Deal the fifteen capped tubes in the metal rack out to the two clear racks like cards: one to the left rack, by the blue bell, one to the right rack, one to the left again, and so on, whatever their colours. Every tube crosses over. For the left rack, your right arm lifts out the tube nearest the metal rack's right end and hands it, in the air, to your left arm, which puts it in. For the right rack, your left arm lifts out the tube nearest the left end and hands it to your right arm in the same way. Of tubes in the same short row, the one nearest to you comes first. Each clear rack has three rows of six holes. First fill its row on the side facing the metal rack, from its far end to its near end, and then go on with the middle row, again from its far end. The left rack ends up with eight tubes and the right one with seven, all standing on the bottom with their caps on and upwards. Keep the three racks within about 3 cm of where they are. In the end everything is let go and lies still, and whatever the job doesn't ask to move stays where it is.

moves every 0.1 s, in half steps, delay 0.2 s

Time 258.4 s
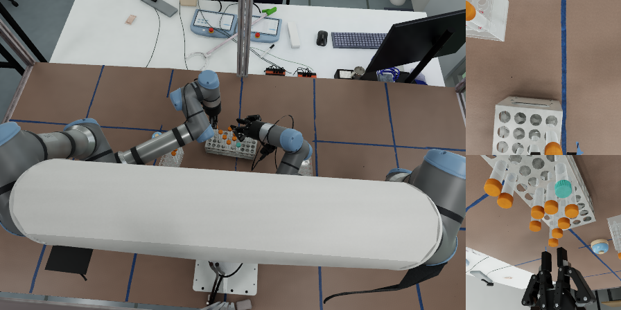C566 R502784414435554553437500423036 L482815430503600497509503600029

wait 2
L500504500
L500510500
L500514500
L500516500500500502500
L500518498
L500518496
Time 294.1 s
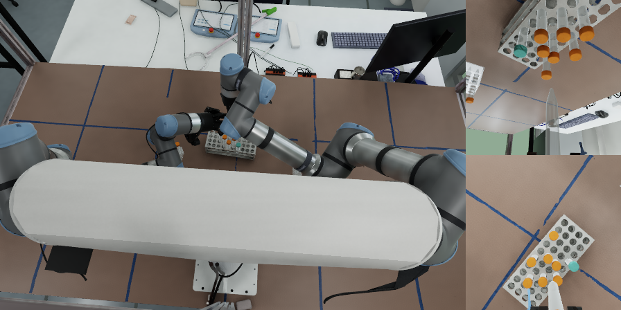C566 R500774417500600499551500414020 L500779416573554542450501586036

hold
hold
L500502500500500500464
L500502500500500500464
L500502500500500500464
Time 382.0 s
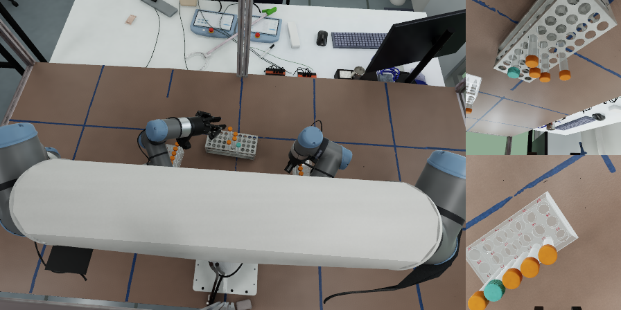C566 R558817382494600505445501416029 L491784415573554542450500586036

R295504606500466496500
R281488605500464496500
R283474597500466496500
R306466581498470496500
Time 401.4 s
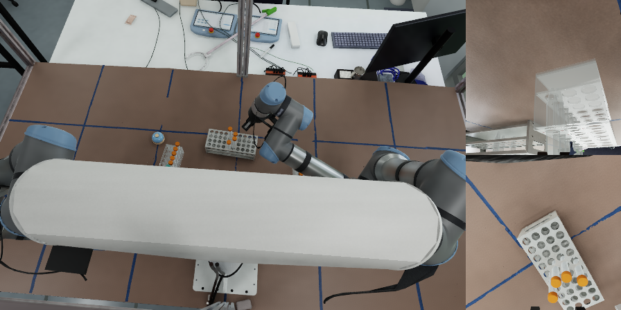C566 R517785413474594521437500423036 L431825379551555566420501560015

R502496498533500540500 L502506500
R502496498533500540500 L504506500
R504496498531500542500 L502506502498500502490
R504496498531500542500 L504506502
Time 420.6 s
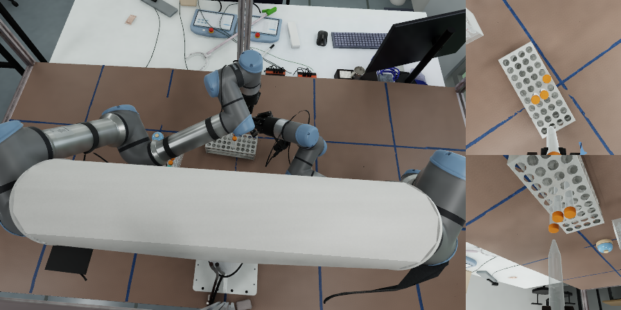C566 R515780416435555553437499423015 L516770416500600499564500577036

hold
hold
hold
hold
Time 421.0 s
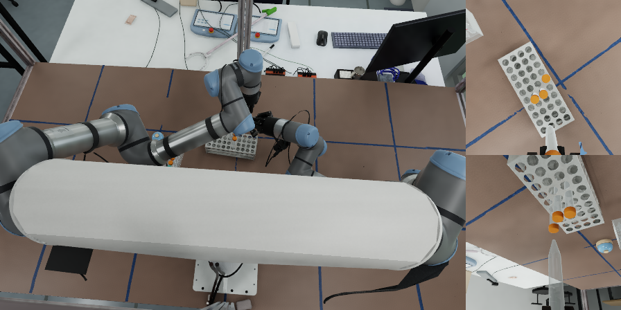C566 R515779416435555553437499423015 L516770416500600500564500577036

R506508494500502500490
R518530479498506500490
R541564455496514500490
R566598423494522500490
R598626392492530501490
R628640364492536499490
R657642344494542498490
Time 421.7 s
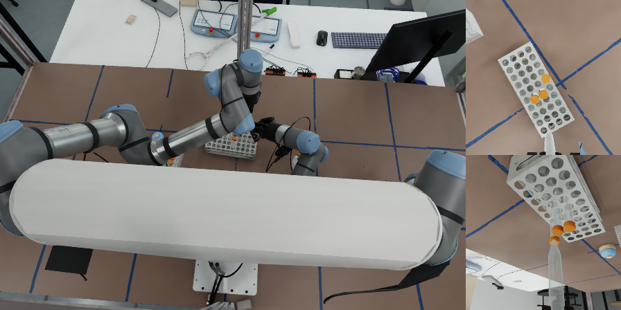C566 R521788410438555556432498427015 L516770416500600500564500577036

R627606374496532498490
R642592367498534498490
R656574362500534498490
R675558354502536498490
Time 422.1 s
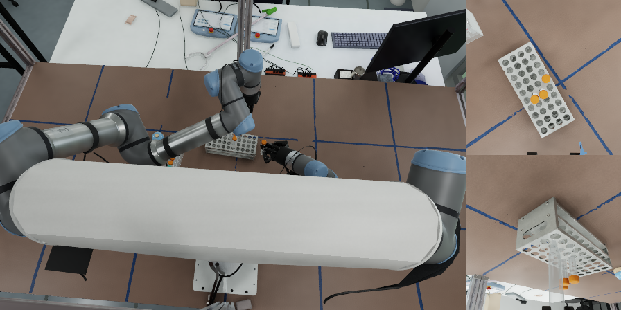C566 R537804393448557563421496439015 L516770416500600500564500577036

R686538357504536498490
R683514370506532498490
R664496391508528497490
R636484415508522499490
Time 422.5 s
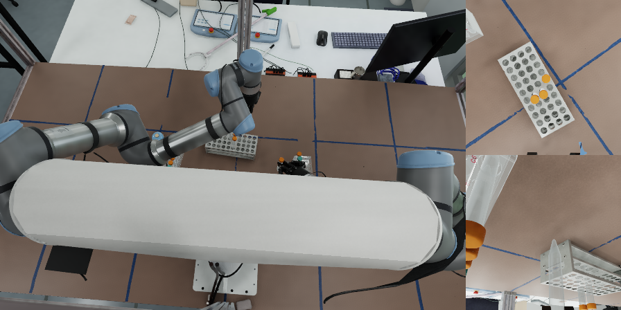C566 R558811376459557571413498451015 L516770416500600500564500577036

R600482440506516500490
R565484463504510500490
R537490479
R519494489
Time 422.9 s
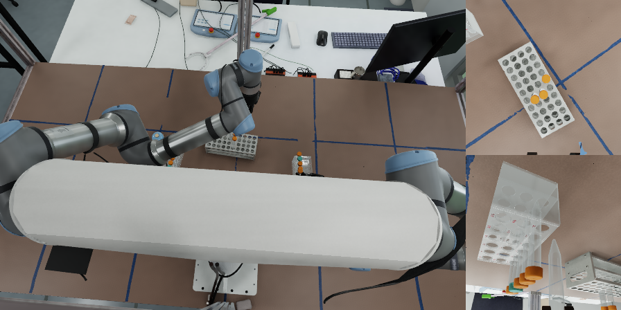C566 R574809367466555576409499459015 L516770416500600499564500577036

R510498493
R504498496
hold
hold
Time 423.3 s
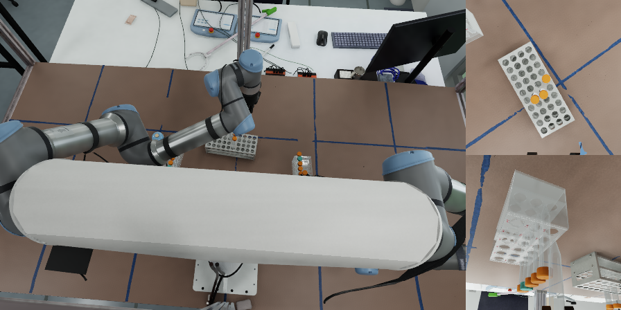C566 R576809365467555577408500460015 L516770416500600499564500577036

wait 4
R500506502 L490504499500492500500
R502512504 L478510500500484500500
R502518504 L468514498500478500500
R502522506 L462516499500472498500
R502524504 L458516499498472494500
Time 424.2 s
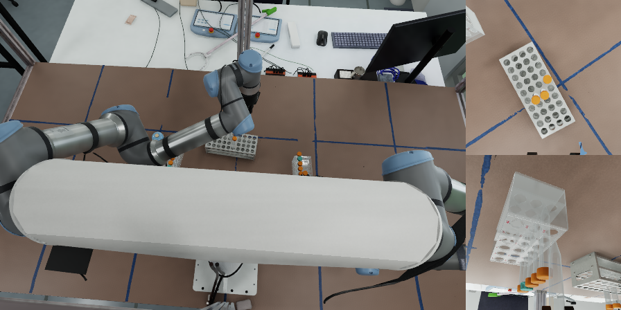C566 R576809365467555577408499460015 L515771415500600499561500579036

R500524504 L456514499493472490500
R500524502 L456514499493472486500
R500526502 L456514499491472483500
R500526502 L456514499491474481500
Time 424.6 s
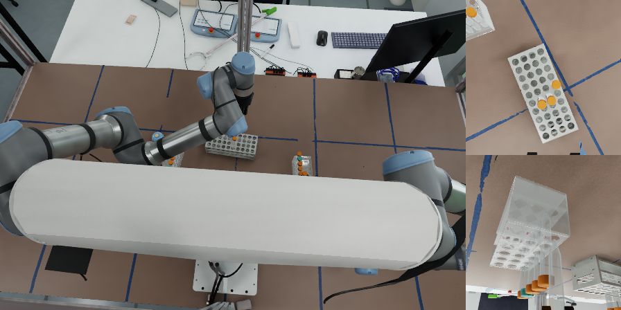C566 R576812365467555577408499460015 L510773415503600498551500586036

R500526502 L456514501491474481500
R500524502 L456514501491474481500
R500524502 L456516501492474481500
R500524502 L456516499492474481500
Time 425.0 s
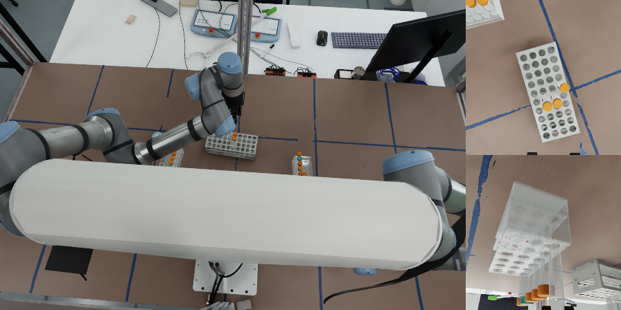C566 R576815365467555577408499460015 L505775415511599495541500591036

R500524502 L456516499492474479500
R500526502 L456514499492474479500
R500526502 L456514499494474478500
R500526500 L456514499494474478500
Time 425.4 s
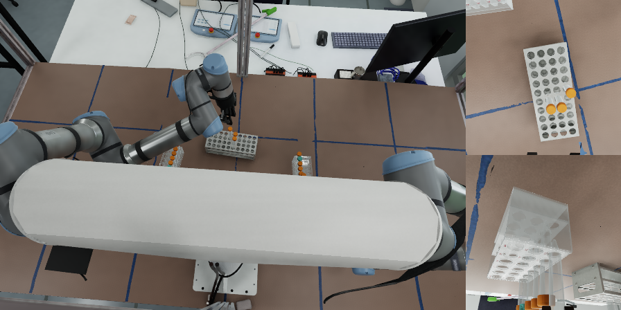C566 R576817366467555577408499460015 L499778415520598493531500595036

R500524500 L456514499494474478500
R500524500 L458512499496474478500
R500522500 L458512501496474478500
R500522502 L462510501496474478500
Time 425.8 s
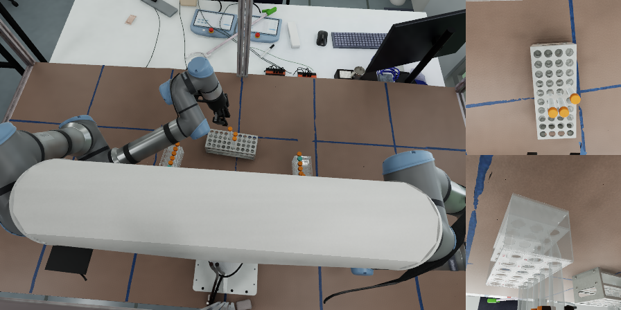C566 R576820366467555577408499460015 L494780415529595494520500598036

R498520500 L464510501496474478500
R498520500 L468508500498474478500
R498518500 L470508500498474478500
R500516500 L474506500498474478500
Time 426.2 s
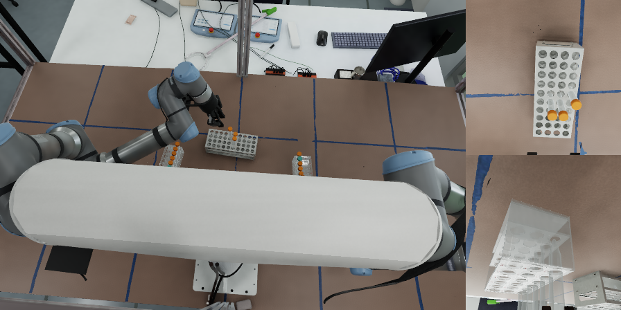C566 R576822366467555577408499460015 L490781415538592496510500600036

R500514500 L476506502500474478500
R500514500 L478504502500474478500
R500512502 L480504502500474478500
R500512502 L484504501500474478500
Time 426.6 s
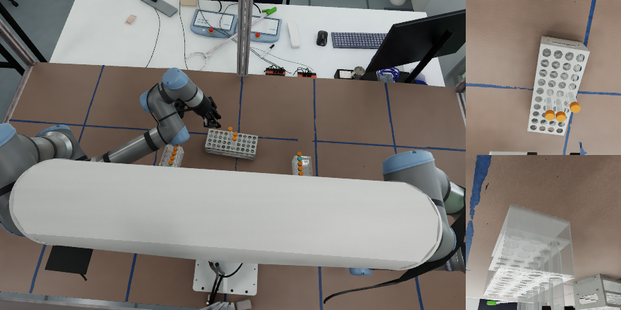C566 R576824366467555577408499460015 L487782415547588500499500600036

R498510502 L486504499502474478500
R498510502 L488502501502474480500
R500508502 L490502501502474480500
R500508502 L490500501504476480500
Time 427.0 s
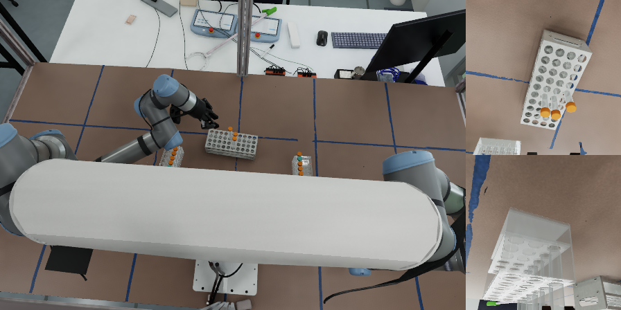C566 R576825365467555577408499460015 L485783415554584507488500599036

R500506502 L492500501504476478500
R500506502 L492500501504476478500
R500506502 L492500501506474477500
R500506502498500500490 L494500500506474479500
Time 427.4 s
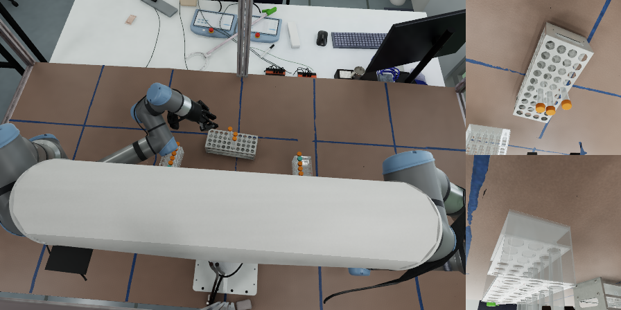C566 R576826366467555577408499460015 L484784415560579514477500597036

R500506502 L494500500506474479500
R498506502 L494500500506474479500
R498506502 L494500500506474479500
R500506502498500498490 L494498500508474479500
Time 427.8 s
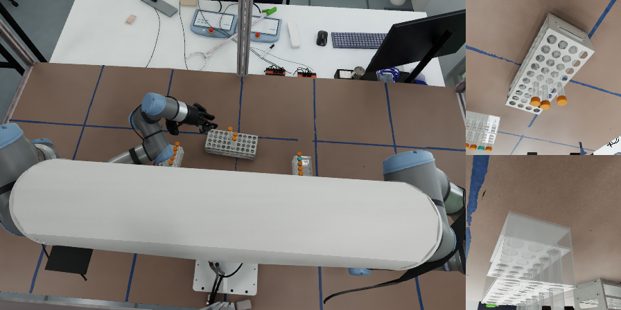C566 R576826366466555576408499460015 L483784415565573523467500594036

R500506502 L494498500508474479500
R500506502 L492498501510476479500
R498504502 L492498501510476479500
R498504502498500498490 L492498501512482477500
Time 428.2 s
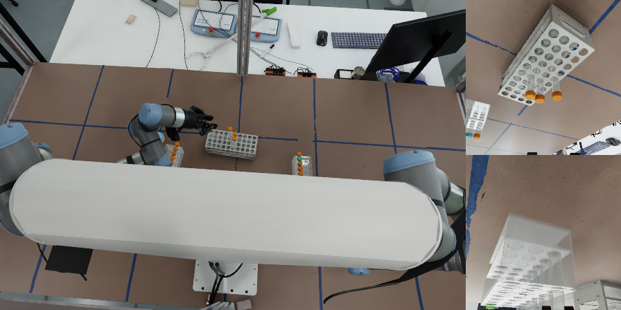C566 R576827366467556576408499460015 L482784415567566532457500590036

R498504502 L494498500512488475500
L496498500510492479500
L496502500507496485500
L498502500503498492500
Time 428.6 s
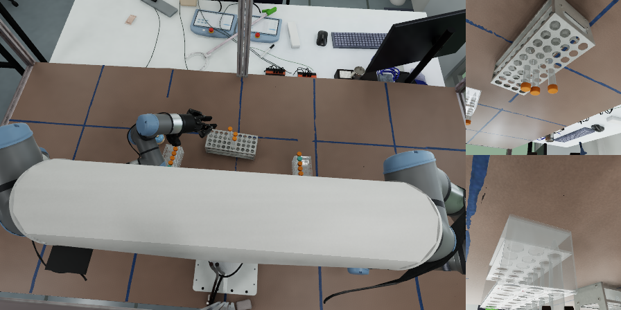C566 R576828366467557575408500460015 L481784415571558540450500587036

hold
hold
hold
hold
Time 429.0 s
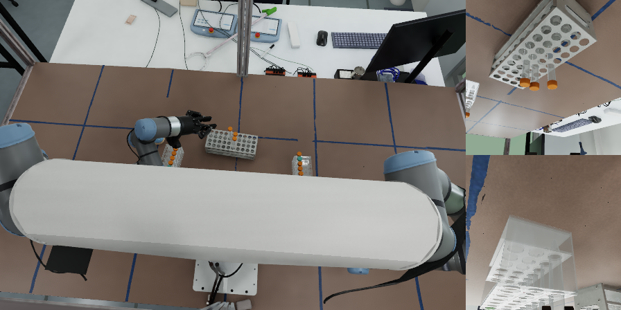C566 R576828366467557575408500460015 L481784415573555542450501586036

hold
hold
R500500500500500500514
R502500498500500500514
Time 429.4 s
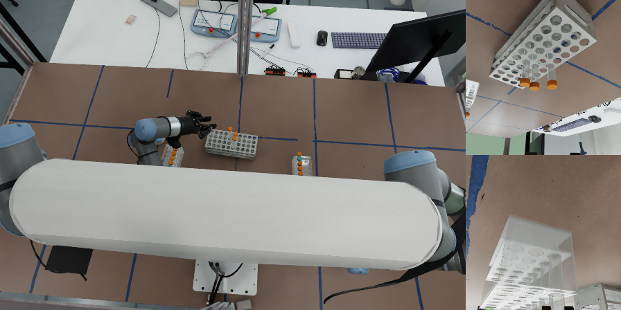C566 R576828366467557575408500460015 L481784415573554542450501586036

R505494490500500500514
R510490479500500500514
R512484473496500496513
R514476469490500495500
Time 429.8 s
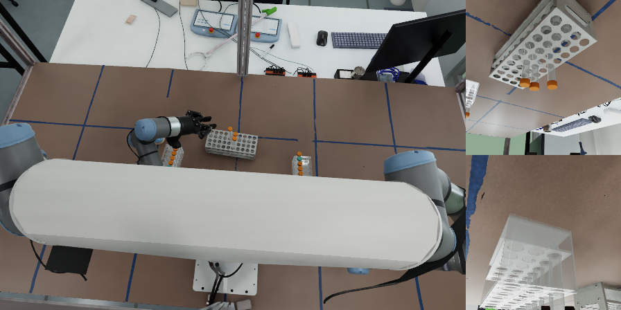C566 R576827366467557575408499460029 L481784415573555542450501586036

R512470473479500490500
R510466477471500486500
R509462483465500485500
R509458491461502483500
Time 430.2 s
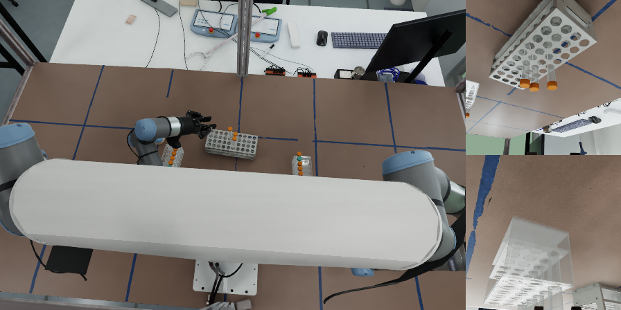C566 R577824362468562572408500460029 L481784415573555542450501586036

R508456493459508483500
R506454494459512483500
R504454496459520483500
R502454496457524483500
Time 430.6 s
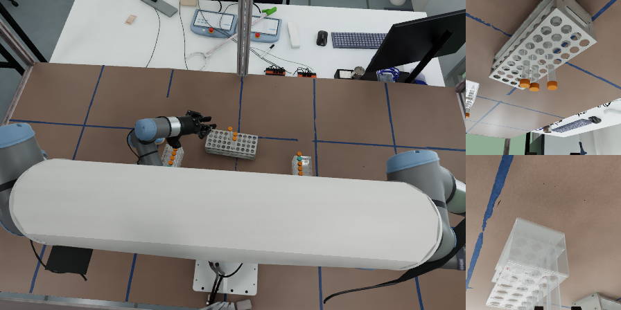C566 R577819361474575561408499462029 L481784415573555542450501586036

R498454496457528485500
R496454496457530487500
R494452496457532489500
R492452497457532489500
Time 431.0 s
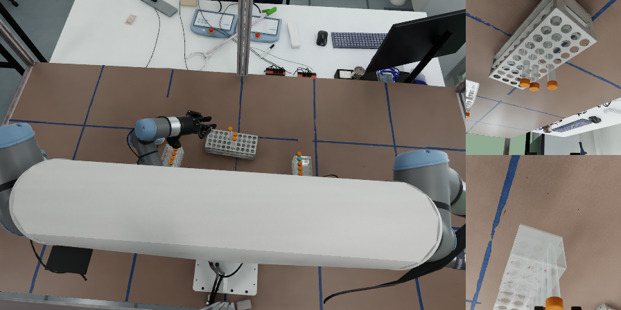C566 R577814361485586549404500471029 L481784415573555542450501586036

R490452497457530491500
R488454497457530491500
R486454497457530493500
R484454499458530495500
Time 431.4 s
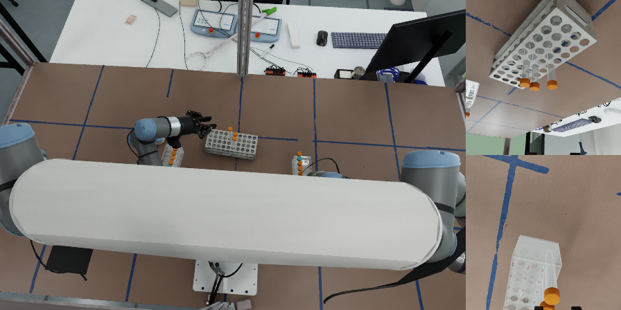C566 R576808360494594534401500483029 L481784415573555542450501586036

R482454499458530497500
R480454500460530499500
R484466499470522498500
R490478501478516500500
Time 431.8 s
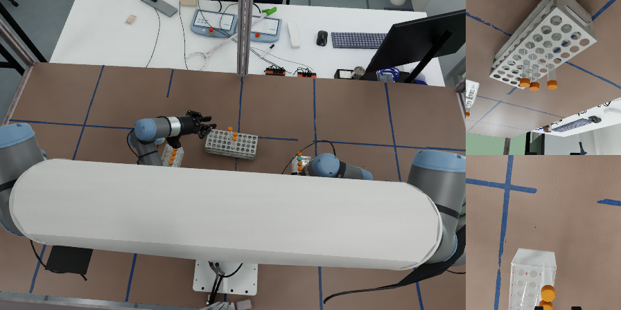C566 R573803360499598518400500496029 L481784415573555542450501586036

R496488500488510499500
R498496500494506498500
hold
hold
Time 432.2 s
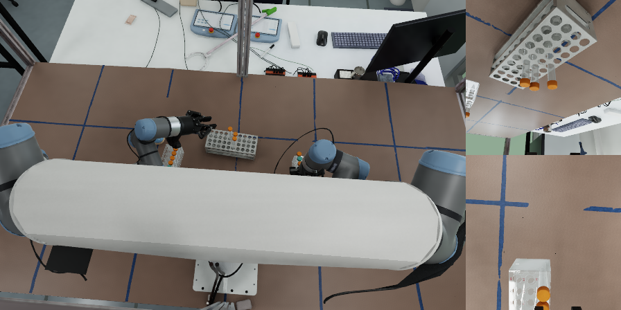C566 R572800360500600509400499502029 L481784415573555542450501586036

hold
hold
hold
hold
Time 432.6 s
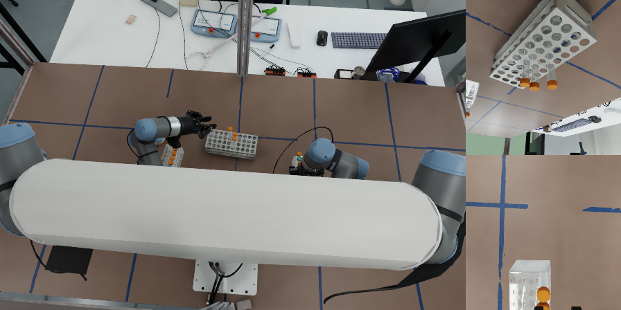C566 R572800360500600509400500503029 L481784415573555542450501586036

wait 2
R496504504
R479518518498500502500
R455536540
R423556566496502502500
R391572593494504502500
R360582617492506503500
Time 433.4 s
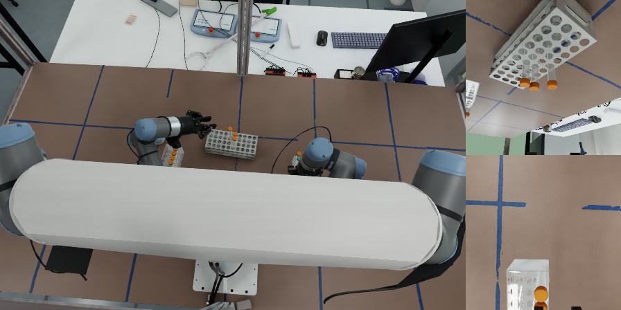C566 R569803363500600508400500503029 L481784415573555542450501586036

R332582637492506505500
R311576653492506505500
R349552622494506504500
R339540629494506504500
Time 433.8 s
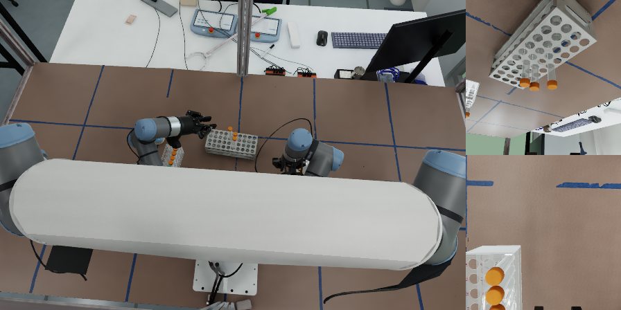C566 R552813377499600505400499506029 L481784415573555542450501586036

R331526631492506505500
R316512640492506505500
R310498643492506505500
R318484634492506505500
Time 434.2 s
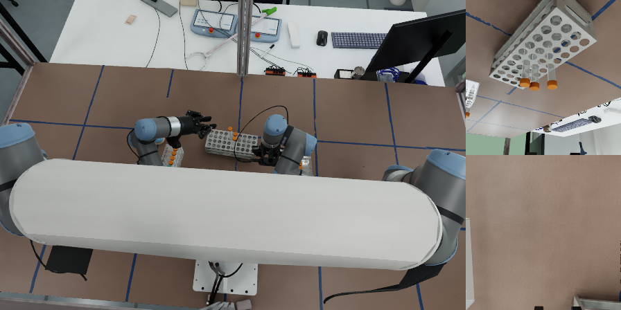C566 R532819393498600502400498508029 L481784415573555542450501586036

R335474619492506505500
R363470597494506502500
R397472572496504502500
R433478545
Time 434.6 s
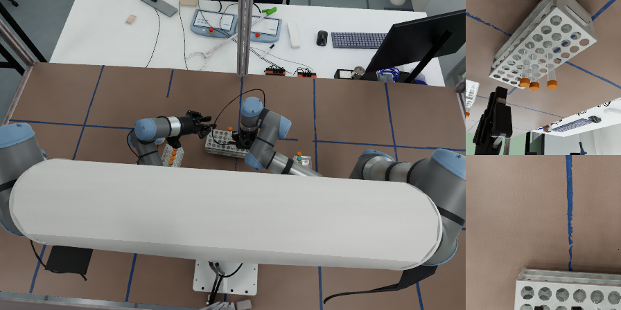C566 R511818409496600499401496511029 L481784415573555542450501586036

R462484527
R479490514
R488492507
R492494505
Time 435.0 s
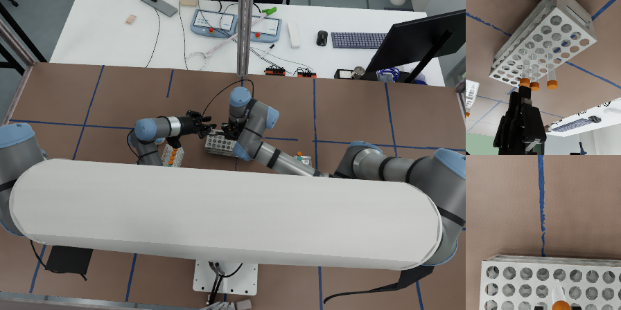C566 R504816414496600498401496512029 L481784415573555542450501586036

R496496502
hold
hold
hold
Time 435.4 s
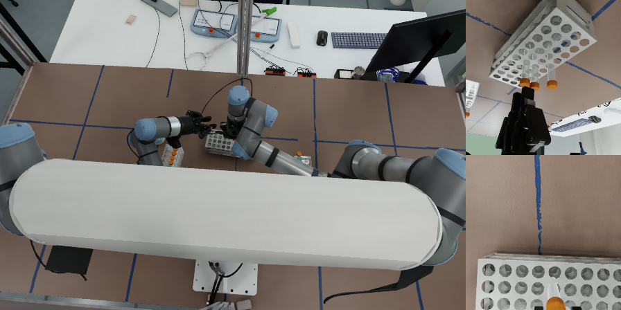C566 R503815415496600498401496512029 L481784415573555542450501586036

hold
R502506500
R500510500500504498500
R500514500
R502518498500506496500
R500518498500506496500
R498516496
R498516496
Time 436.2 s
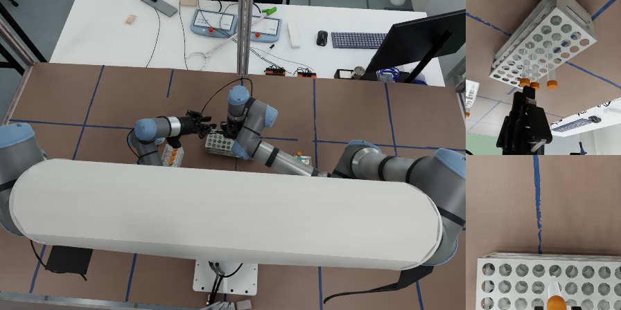C566 R503816415496600498401497514029 L481784415573555542450501586036

R498514496
R498514496
R498514496
R498512496
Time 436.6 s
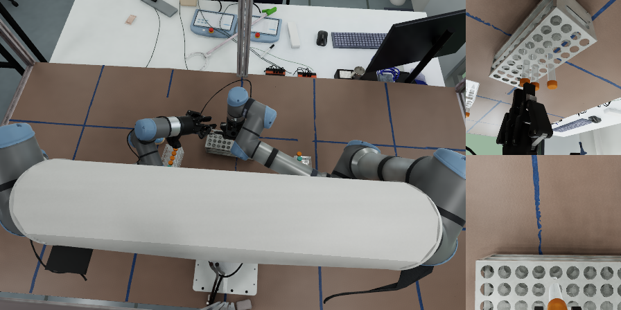C566 R503818415497600498401497516029 L481784415573555542450501586036

R498512496
R498512496
R498514496
R500514496
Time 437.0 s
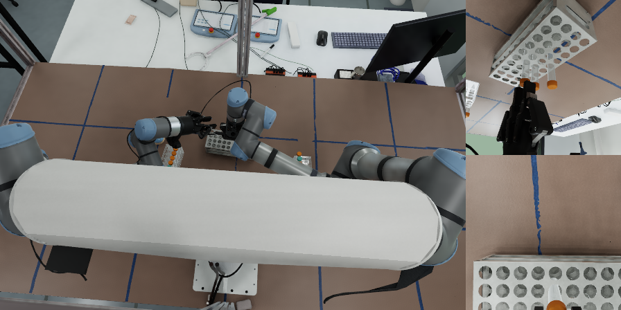C566 R503819415497600499401497516029 L481784415573555542450501586036

R500514496
R500514496
R500514496
R500514496
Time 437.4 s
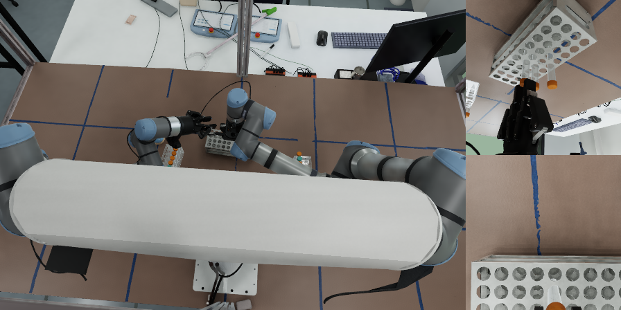C566 R503820415497600499401497515029 L481784415573555542450501586036

R502512496
R502510496
R502508496
R502508496
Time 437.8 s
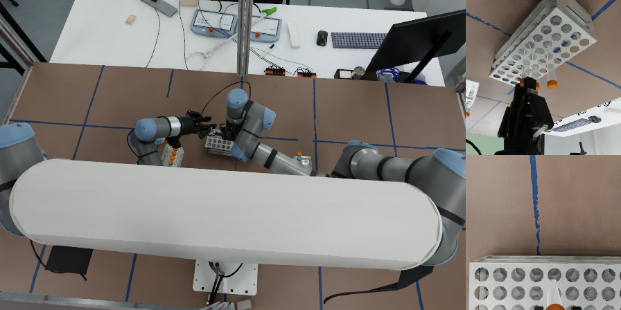C566 R502820415497600499401497515029 L481784415573555542450501586036

R502506496
R502504498
hold
hold
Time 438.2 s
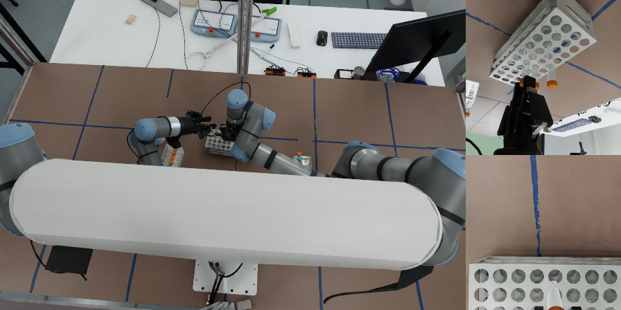C566 R503821415497600498401497515029 L481784415573555542450501586036

hold
hold
R500500500500500500471
R500498500500500500471
R498496502500500500471
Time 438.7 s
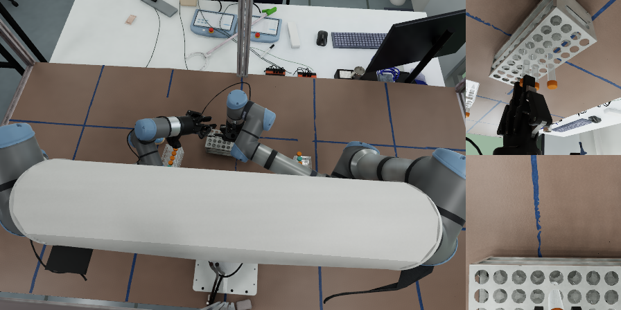C566 R503821414497600498401498515029 L481784415573555542450501586036

R498494502
R498482504500500500480
R496472506500500500480
R496460506500498500480
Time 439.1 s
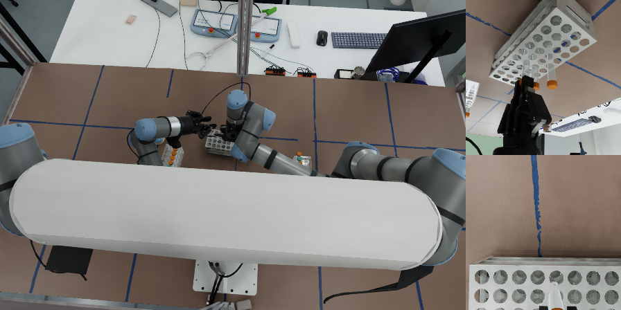C566 R503821414498600498401498515021 L481784415573555542450501586036

R496450506502494500490
R496448504502480500490
R496446504504464498490
R496446504504450498490
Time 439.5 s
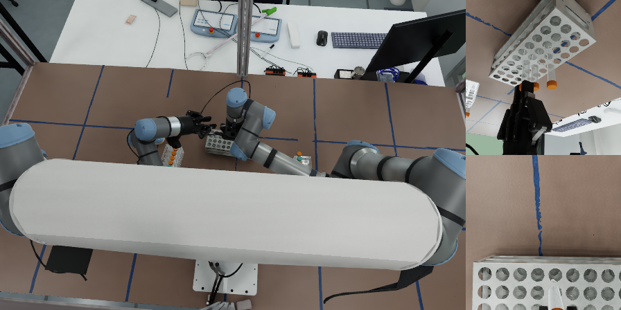C566 R503817415498600498401498514021 L481784415573555542450501586036

R496446504504442498490
R496446502504438498490
R496446502504436500490
R496444502504436500490
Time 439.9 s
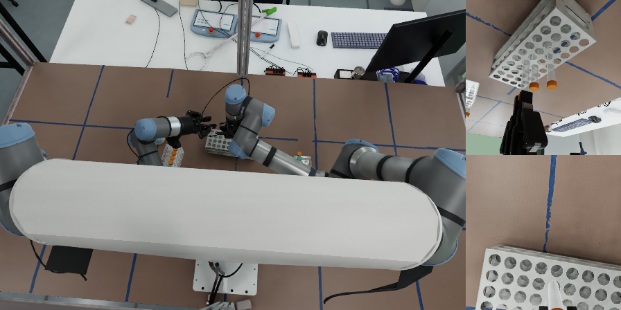C566 R503812415500600499400500493021 L481784415573555542450501586036

R496444502502434500490
R496456502502450500490
R498468504502466500490
R498478502500480502490
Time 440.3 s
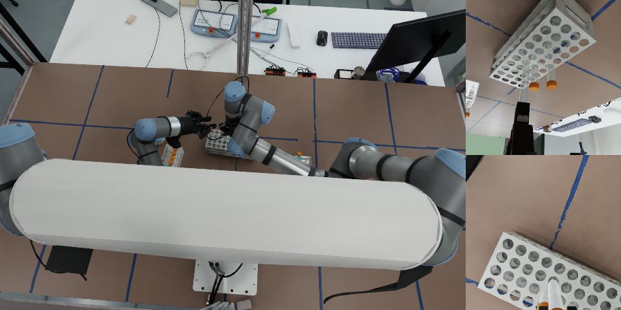C566 R503806415500600500406500467021 L481784415573555542450501586036

R498486502500490502490
R498490502
R498492502
R498494502
